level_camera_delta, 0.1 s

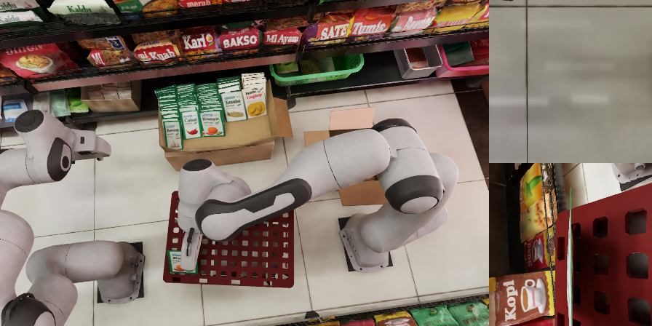R -143 914 1, -10 68 -72, 3 73 68, 2. L -519 980 298, 0 100 -4, 99 0 13, 78. Camera 1273, 0 96 28, 100 0 0

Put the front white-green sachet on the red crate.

R499497500500500500498
